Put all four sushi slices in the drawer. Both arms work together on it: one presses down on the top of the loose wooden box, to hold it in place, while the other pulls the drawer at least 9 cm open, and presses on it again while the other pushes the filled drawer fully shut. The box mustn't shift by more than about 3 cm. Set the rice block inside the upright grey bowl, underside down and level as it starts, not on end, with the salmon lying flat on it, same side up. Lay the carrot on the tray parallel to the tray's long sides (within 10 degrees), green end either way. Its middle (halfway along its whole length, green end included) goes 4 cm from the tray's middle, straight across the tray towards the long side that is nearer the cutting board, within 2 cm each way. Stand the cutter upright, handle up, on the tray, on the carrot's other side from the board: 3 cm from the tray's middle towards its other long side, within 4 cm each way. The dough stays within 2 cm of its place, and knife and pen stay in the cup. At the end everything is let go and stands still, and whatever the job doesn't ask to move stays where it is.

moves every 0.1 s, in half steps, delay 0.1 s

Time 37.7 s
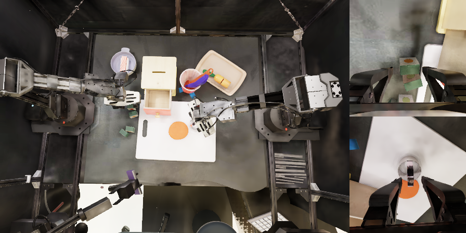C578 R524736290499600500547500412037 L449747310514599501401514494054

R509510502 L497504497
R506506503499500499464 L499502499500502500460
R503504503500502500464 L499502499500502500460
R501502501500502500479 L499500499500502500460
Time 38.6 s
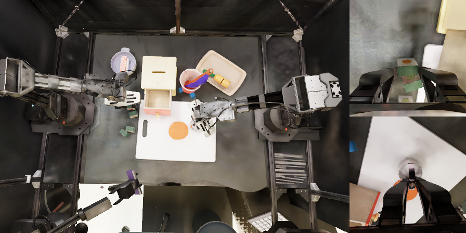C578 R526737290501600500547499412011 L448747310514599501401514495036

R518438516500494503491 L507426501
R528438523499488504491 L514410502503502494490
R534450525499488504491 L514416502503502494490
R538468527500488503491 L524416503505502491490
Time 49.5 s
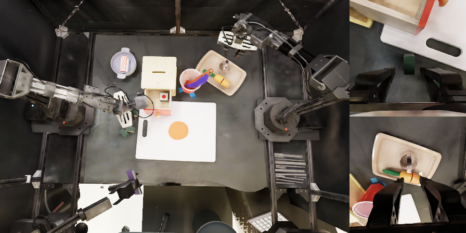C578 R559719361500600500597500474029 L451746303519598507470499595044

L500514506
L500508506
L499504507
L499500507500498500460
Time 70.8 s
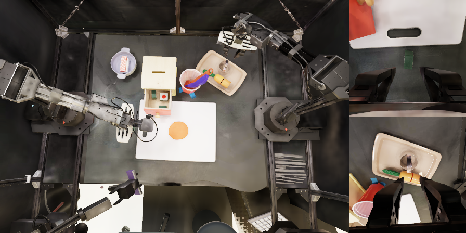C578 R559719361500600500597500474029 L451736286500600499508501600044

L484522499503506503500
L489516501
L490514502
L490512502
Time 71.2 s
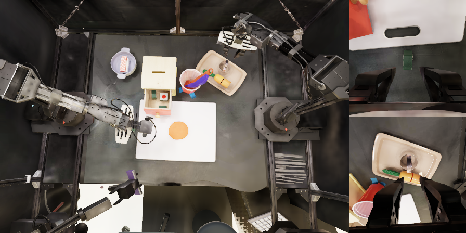C578 R559719361500600500597500474029 L450738285501600500512500599044

L490512502
L490512502
L492510500
L494504500
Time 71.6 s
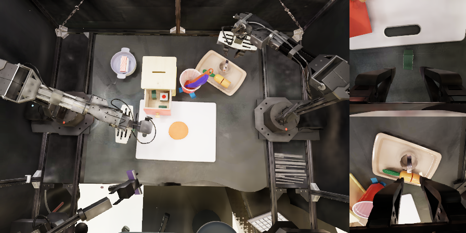C578 R559719361500600500597500474029 L450739285499600500512500599044

L497502500
hold
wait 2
L499514501
L497528503
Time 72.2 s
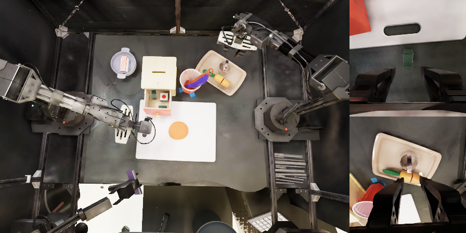C578 R559719361500600500597500474029 L449740285499600500512500599044

L497536503
L497538503
L500530503
L500522503
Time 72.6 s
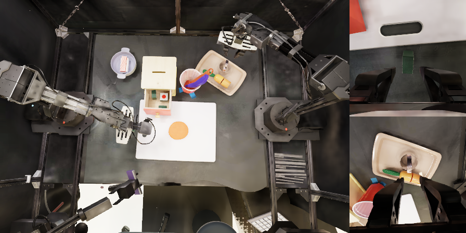C578 R559719361500600500597500474029 L448746285499600500512500599044

L500512503
L500506503
L500502503500500500460
L499502501500500500460
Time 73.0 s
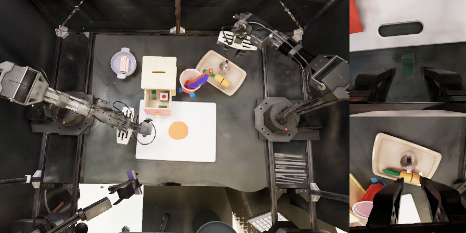C578 R559719361500600500597500474029 L448748285499600500512500599037

L500500503500500500471
L500498503500500500481
L501498501499498501481
L499498501500498500481
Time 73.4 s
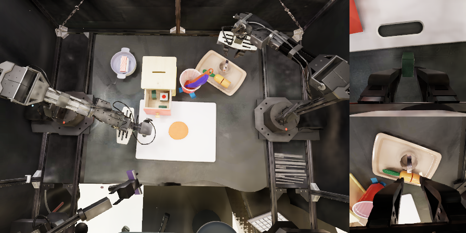C578 R559719361500600500597500474029 L448748286499600500513500599020

L504472501
L510444501
L516404512501488499490
L519380523501480496490
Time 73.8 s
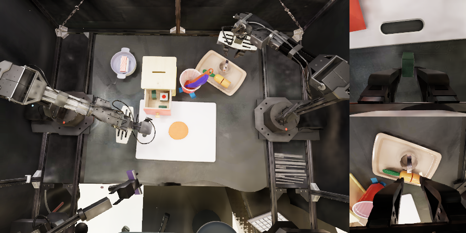C578 R559719361500600500597500474029 L448743286497600501512499599020

L520386534503468497490
L522402541504462498490
L523428543504458498490
L526444543504456498490
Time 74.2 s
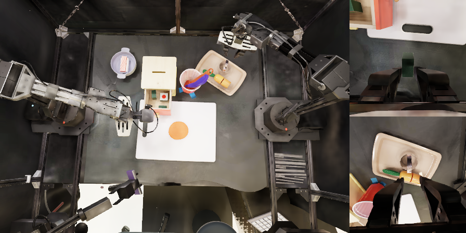C578 R559719361500600500597500474029 L450727293495600503492497600020

L527454541506456500490
L529460540506456500490
L531464537504456501490
L531464537504456501490
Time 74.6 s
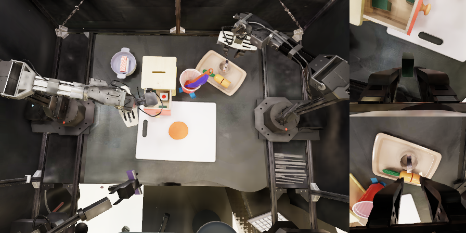C578 R559719361500600500597500474029 L454720300493600504465493594020

L533464535504456504490
L535464532504456504490
L537464531504456504490
L538464532503456503490
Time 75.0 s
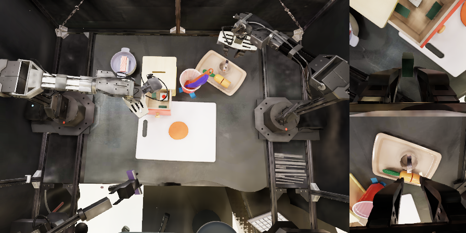C578 R559719361500600500597500474029 L458715306488599504441489580020

L538464529503456503490
L541466526503456503490
L541482521502458504490
L538496518502458504490
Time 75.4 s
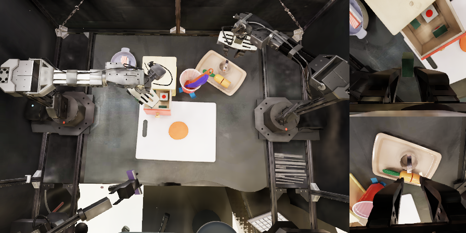C578 R559719361500600500597500474029 L464711311484599502422485561020

L536516514500456503490
L537530512500456503490
L540538509500456503490
L540540507500456503490
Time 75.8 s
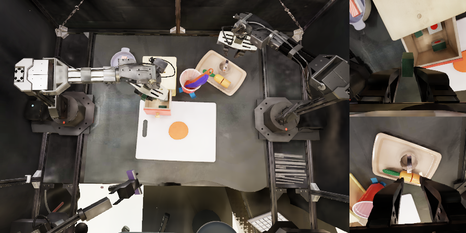C578 R559719361500600500597500474029 L469716314479598498409481538020

L541540505500458503490
L541540502499460501490
L530546497500468500490
L518552495501478499490
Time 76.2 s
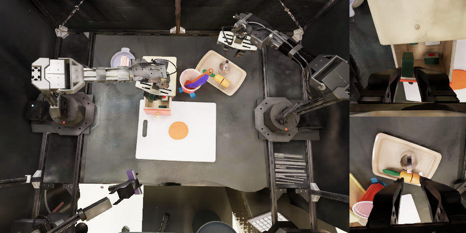C578 R559719361500600500597500474029 L475726315477597492403478514020

L508532494500488497490
L498532493
L497534492
L495534493
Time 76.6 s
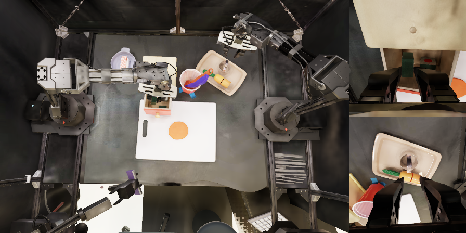C578 R559719361500600500597500474029 L476733314478597490403479507020

L497528492
L498516493
L498510493
L498510493
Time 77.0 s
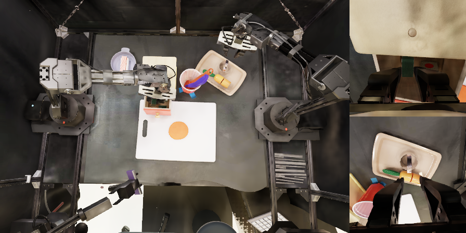C578 R559719361500600500597500474029 L475739314478597490402479506020

L498512490
L498512490
L498510490
L499510489
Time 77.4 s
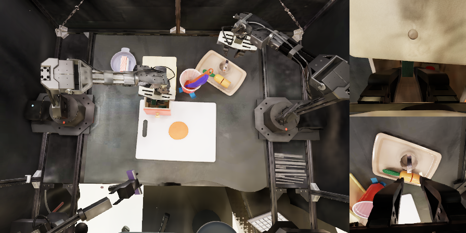C578 R559719361500600500597500474029 L475742313478597490402479506020

L501506490
L501500490
L501496490
L501494490
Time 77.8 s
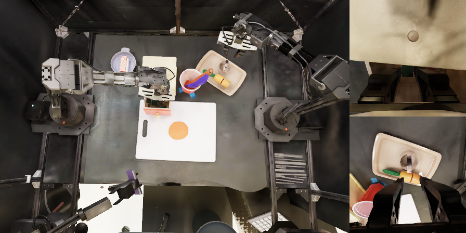C578 R559719361500600500597500474029 L475743313479597490402479506020

L501494490
L501494490
L501494493
L501494496
L501496499
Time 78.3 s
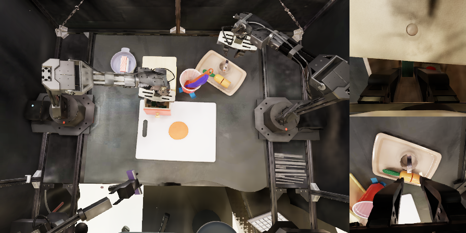C578 R559719361500600500597500474029 L475743312478597490402479506020

L503496500
L500496500
L501496501
L500496500
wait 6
R485480484504500498500 L501500501500500500514
R469458469507498498500 L500500500500500500509
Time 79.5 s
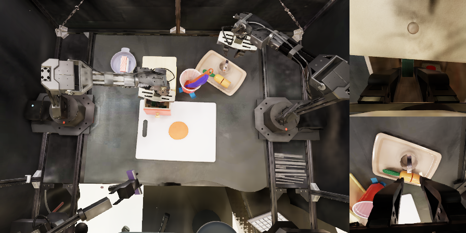C578 R559719361500600500597500474029 L475743312479597490402479506020

R470464473506498500500 L500500500500500500507
R472456472507496498500
R473448470508498497500
R469444469510498498500
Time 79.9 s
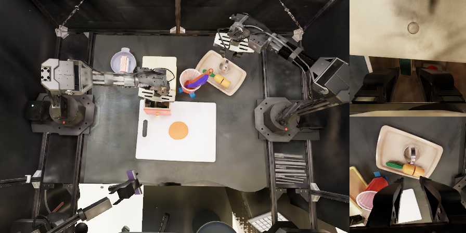C578 R554713356501600503597499475029 L475743312479597490402479506029

R461434462511496499500 L509474505
R458426457513496498500 L516450509
R458440457513496498500 L519428523
R461458459510496498500 L519422536501498496500
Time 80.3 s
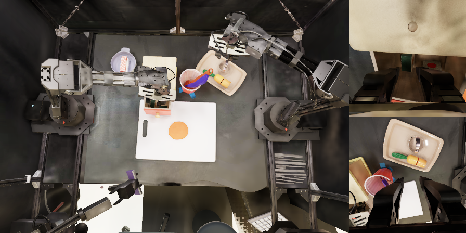C578 R547702348503600509597500477029 L475738312477597490403478506029

R467472468510498498500 L515424543503498494500
R463490466511498497500 L514428553504498493500
R457508458511496497500 L514432562505500491500
R463514466508496497500 L511450550504500493500
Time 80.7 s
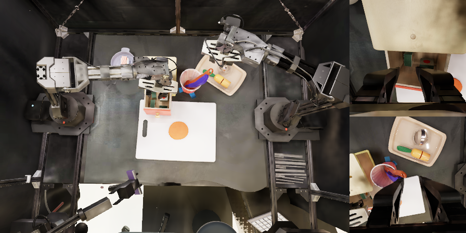C578 R541697341503599515598500479029 L478726318479597491402480506029

R462518465511496497517 L508460559504498490500
R456524460513498495517 L509468568505498488500
R445528450514494497509 L507476582508498485500
R444528446514494497500 L504488590508498485500
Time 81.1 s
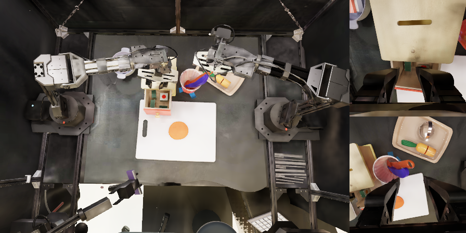C578 R534700334504598522598500481045 L478720327483598493401484505029

R445526447515494498500 L504494590506498484500
R444526449517494496500 L504496590506498484500
R445526447517494496500 L504498590509498484500
R445526447515496495500 L506502589509498484500
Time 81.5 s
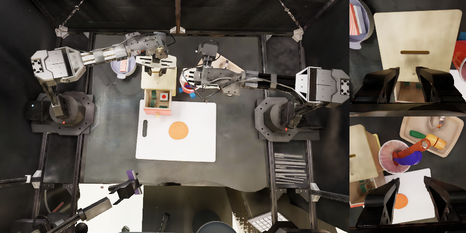C578 R524705324505595530599500484046 L478721341491599495401491504029

R445526447514496497500 L505516575508500485500
R445524447515496498500 L503532562505500488500
R448524447515496498500 L500538538503500494500
R448524447515496498500 L498538520
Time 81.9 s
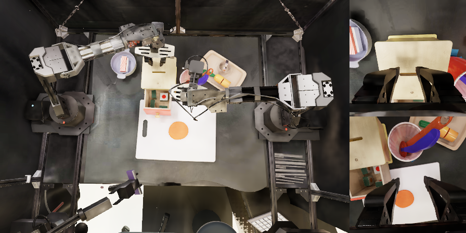C578 R515709314505592538599500487046 L479723352499600499400499504029

R448524447517494496500 L500540508
R447522449517494496500 L499540507
R448524447517496499500 L497532506
R448522447517496499500 L499524507
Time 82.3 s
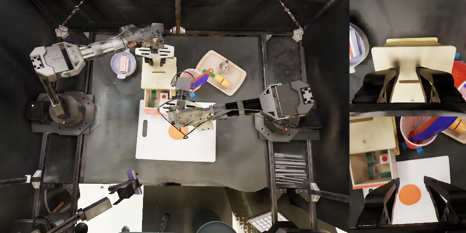C578 R505714304505589546600499490046 L479726353500600500400500504029

R447520449517496499500 L496522507
R448522447515496498500 L497520506
R448532459516496501500 L495522506
R449540470516498501500 L495522506
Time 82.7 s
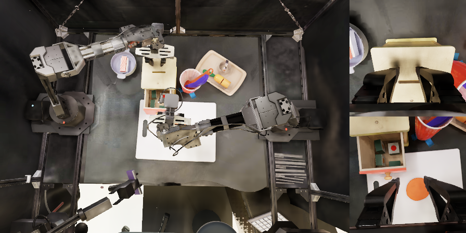C578 R496719295505584554600499493046 L479726353501600500400501504029

R453552484516498501500 L495520506
R459554495516498501500 L495520506
R473534500510498501500 L496520507
R475530501509498502500 L495520506
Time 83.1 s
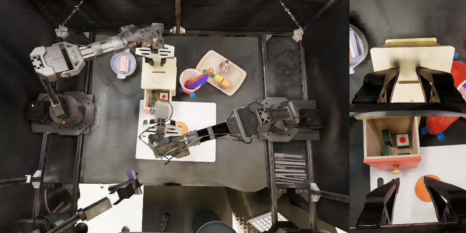C578 R489729292505579561600498495046 L479726353501600500400501504029

R475528501507498504500 L495520506
R476530500509498502500 L495520506
R480520498506498503500 L495520506
R483512501506500503500 L495520506
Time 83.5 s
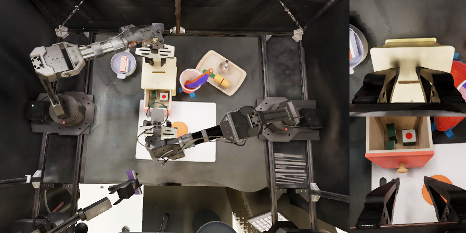C578 R485735292504577563600498497046 L479726353501600500400501504029

R483508504 L496520507
R487508505506500503500 L495520506
R489506506 L495520506
R489504506 L495520506
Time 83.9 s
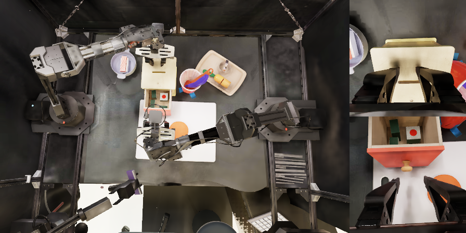C578 R482738292503576565600499497046 L479726353501600500400501504029

R489504506504500501500 L496520507
R489504509 L496520507
R492500509 L496520504
R495492509 L495520506
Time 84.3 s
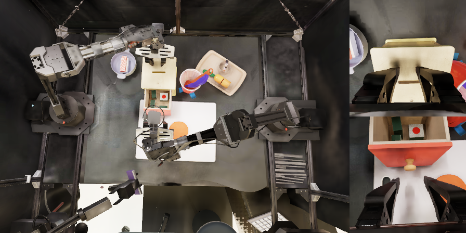C578 R481741292503575566600499497046 L479726353501600500400501504029

R497490506 L495520506
R500492506 L496520507
R500490506 L495520506
R499490507 L495520506
R499492504 L496520507
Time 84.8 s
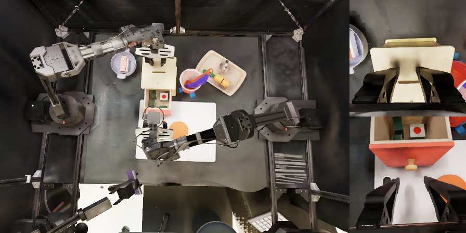C578 R481741292503575566600499497046 L479726353501600500400501504029

R500492503 L496520507
R500494503 L496520507
R499494501 L496520504
R500494503 L495520506
R499494501 L496520507
R499496501 L496520504
R500496500 L495520506
R500496500 L495520506
L496520507
L495520506
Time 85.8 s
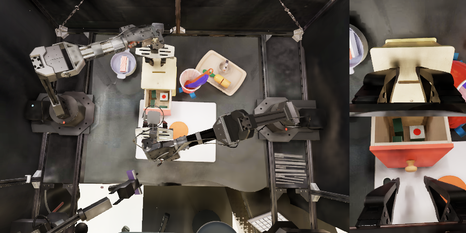C578 R481740293503574567600499497046 L479726353501600500400501504029

L496520504
L495520506
L495520506
L496520507
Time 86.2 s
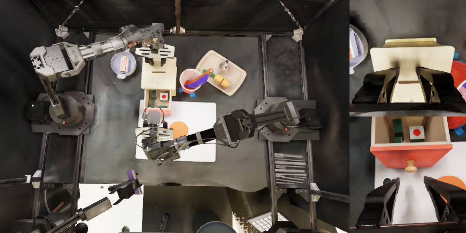C578 R481740293503574567600499497046 L479726353501600500400501504029

R499498516 L496520507
R499498534 L495520506
R501498547 L496520504
R501498552 L496520507
R503498559 L495520506
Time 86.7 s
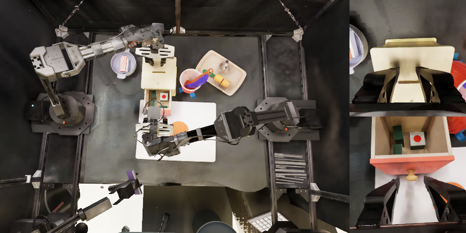C578 R481740298503575566600499497046 L479726353501600500400501504029

R502498566 L496520504
R502498575 L495520506
R502498581 L496520507
R501498561 L496520507
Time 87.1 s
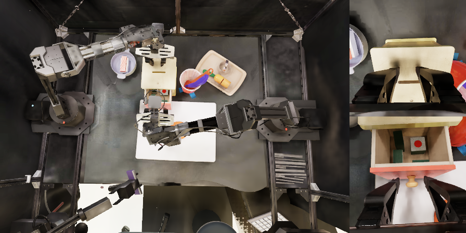C578 R481740309502575566600499497046 L479726353501600500400501504029

R501500552 L495520506
R501500544 L495520506
R501500544 L495520506
R502500537 L495520506
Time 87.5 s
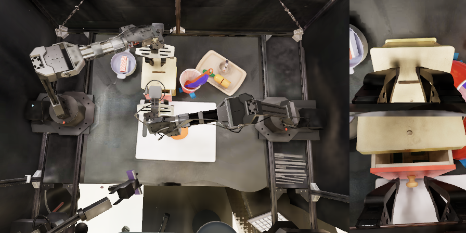C578 R481739318502575566600499497046 L479726353501600500400501504029

R502500534 L496520507
R501500528 L495520506
R501500525 L495520506
R501502523 L496520507
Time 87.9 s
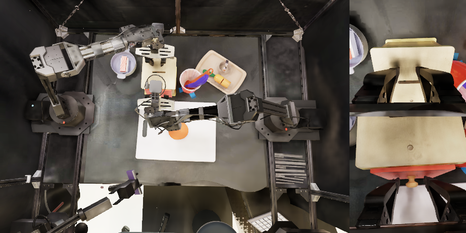C578 R481739323503575566600500497046 L479726353501600500400501504029

R501502523 L496520507
R500500521 L496520507
R501500523 L495520506
R501500517 L495520506
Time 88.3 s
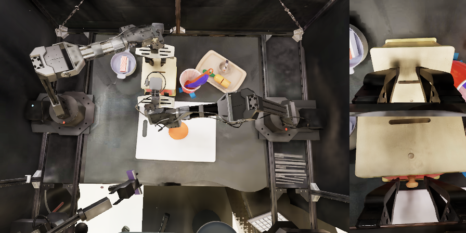C578 R481739325502575566600500497046 L479726353501600500400501504029

R502500510 L496520507
R502502507 L495520506
R502500507 L495520506
R500502506 L495520506
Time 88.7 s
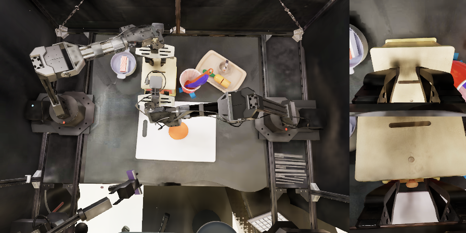C578 R481739326502575566600500497046 L479726353501600500400501504029

R500500506 L496520507
R500502506 L495520506
R500502506 L495520506
R500502506 L495520506
R500502506 L495520506
R500502506 L496520504
R500500506 L496520504
R502502504 L495520506
R499500504 L496520504
R501498482 L496520504
R499494459 L496520504
R497476438 L496520504
R493464421 L496520504
R492456414 L496502504
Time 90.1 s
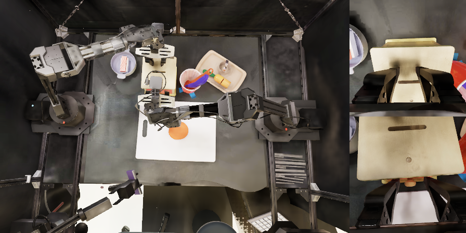C578 R482736325504574568600498495046 L479726353501600500400501504028

R493454421496494502500 L496482504
R495468444496496502500 L496470504
R495482458497496503500 L502460507
R494490468496496504500 L503460508
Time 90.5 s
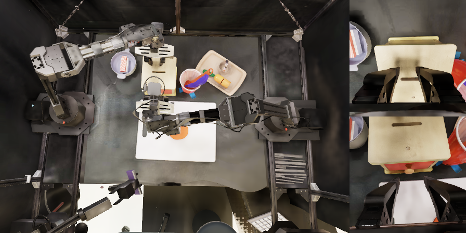C578 R482731318505573568600498495046 L478724353498600499400498504028

R494492468496496504500 L506462508
R496492466497496503500 L506468508
R496492466496496502500 L506468508
R496494472497496503500 L506468508
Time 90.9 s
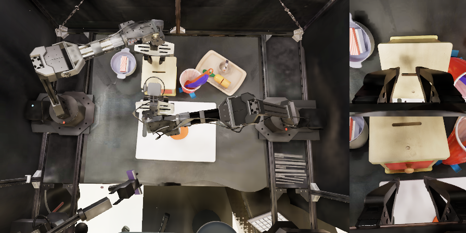C578 R482730317504573568600498496046 L478720353497600498400497504028

R496496483 L505470507
R498498493 L505468507
L505468507
L505472507504500496500
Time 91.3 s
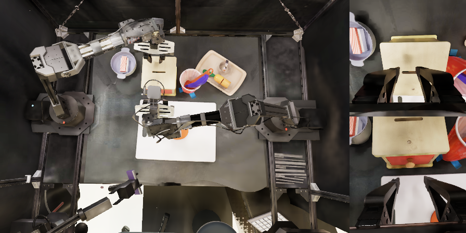C578 R481729314502574567600499498046 L478718353497600498400497504028

L505476507504500496500
L505478510504500496500
L506478508503500494500
L506480508503498494500
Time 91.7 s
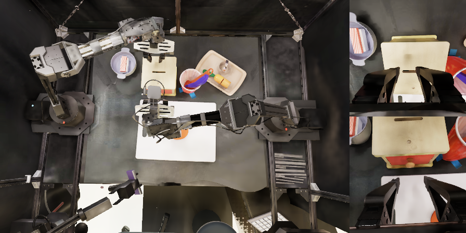C578 R481729314502574567600500497046 L478717353497600498400497504028

L505482507503500494500
L503486506
L502492504
L502496504
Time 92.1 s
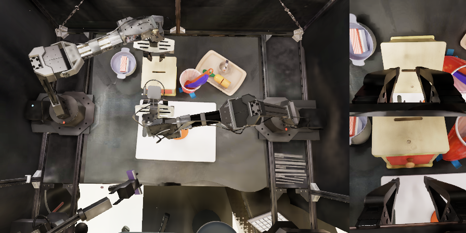C578 R481729314502574567600500497046 L479715354499600499400499504028

hold
hold
hold
hold
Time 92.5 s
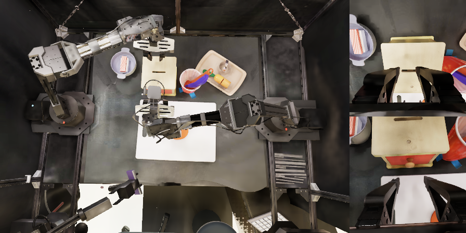C578 R481729314502574567600500497046 L479715354499600499400499504028

hold
hold
hold
hold
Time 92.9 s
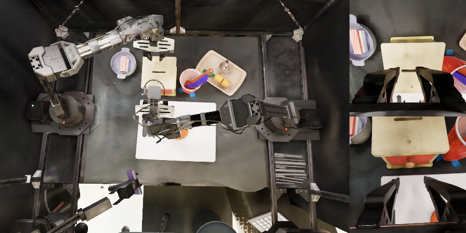C578 R481729314502574567600500497046 L479715354499600499400499504028

hold
hold
hold
hold
